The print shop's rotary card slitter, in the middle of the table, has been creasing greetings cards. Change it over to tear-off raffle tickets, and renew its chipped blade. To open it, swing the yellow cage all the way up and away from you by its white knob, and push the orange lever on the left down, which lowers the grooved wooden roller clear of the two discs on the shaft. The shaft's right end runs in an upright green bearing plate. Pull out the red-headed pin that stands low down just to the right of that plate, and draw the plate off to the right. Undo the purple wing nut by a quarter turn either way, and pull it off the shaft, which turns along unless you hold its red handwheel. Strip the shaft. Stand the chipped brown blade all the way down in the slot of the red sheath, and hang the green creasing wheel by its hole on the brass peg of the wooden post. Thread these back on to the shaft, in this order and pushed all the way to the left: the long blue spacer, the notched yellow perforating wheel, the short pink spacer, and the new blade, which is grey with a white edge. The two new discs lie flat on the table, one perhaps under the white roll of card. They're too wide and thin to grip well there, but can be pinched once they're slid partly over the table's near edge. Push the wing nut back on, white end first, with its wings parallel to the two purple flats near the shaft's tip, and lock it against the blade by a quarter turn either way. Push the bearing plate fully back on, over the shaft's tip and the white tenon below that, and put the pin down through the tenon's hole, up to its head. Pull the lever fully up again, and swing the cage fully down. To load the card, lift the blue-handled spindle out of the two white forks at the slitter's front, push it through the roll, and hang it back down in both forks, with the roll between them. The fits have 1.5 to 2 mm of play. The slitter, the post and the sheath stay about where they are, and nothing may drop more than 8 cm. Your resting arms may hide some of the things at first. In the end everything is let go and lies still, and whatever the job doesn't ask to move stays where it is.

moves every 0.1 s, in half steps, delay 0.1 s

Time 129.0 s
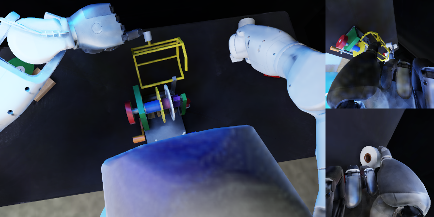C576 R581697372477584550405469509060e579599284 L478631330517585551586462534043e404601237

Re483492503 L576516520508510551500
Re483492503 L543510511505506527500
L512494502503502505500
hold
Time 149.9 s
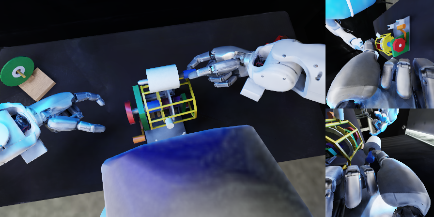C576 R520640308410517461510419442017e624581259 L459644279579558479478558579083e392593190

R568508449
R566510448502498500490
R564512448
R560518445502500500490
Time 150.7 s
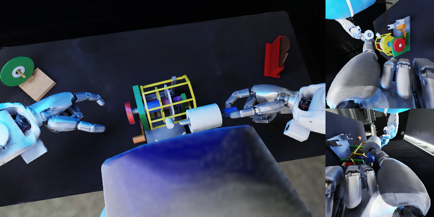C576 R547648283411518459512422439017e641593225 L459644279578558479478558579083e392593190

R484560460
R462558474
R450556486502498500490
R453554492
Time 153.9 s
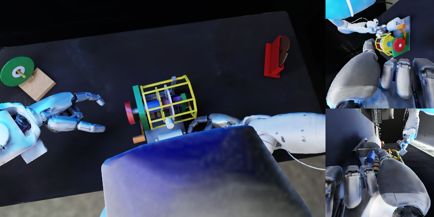C576 R526690275412518457515423437036e620604263 L459644279578558479478558579084e392593190

hold
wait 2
R530494514
R557488530
R563484552504496499500
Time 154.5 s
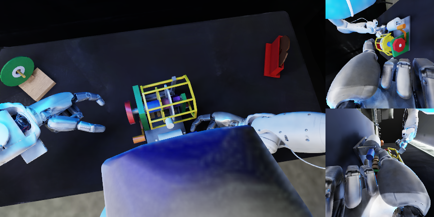C576 R530689277412518457514423438037e622602261 L459644279578558479478558579084e392593190

R562480568509494498500
R549472577522490500500e513490488
R537466581534484505500e505500495
R529468567529494506500
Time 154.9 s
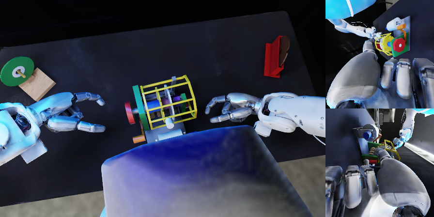C576 R542684293415524454519432429037e625599259 L459644279578558479478558579084e392593190

R524470554522502504500
R514484529512502502500
R503496507
hold
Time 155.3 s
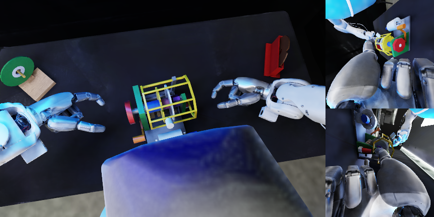C576 R546679302414527457521443421037e625598258 L459644279578558479478558579084e392593190

hold
hold
hold
hold
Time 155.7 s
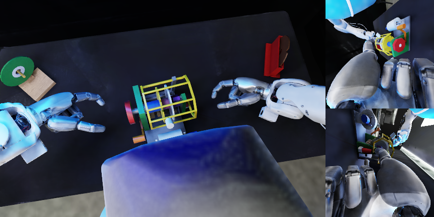C576 R546679302414528457521443421037e625598258 L459644279578558479478558579084e392593190

hold
hold
hold
hold
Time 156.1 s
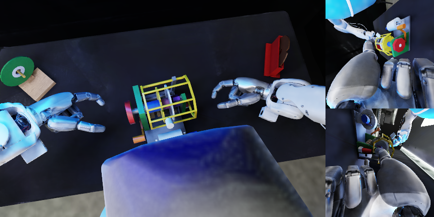C576 R546679302414528457521443421037e625598258 L459644279578558479478558579084e392593190

hold
hold
hold
hold
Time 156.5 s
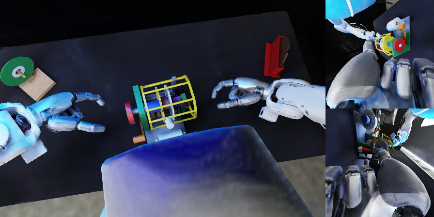C576 R546679302414528457521443421037e625598258 L459644279578558479478558579084e392593190

done
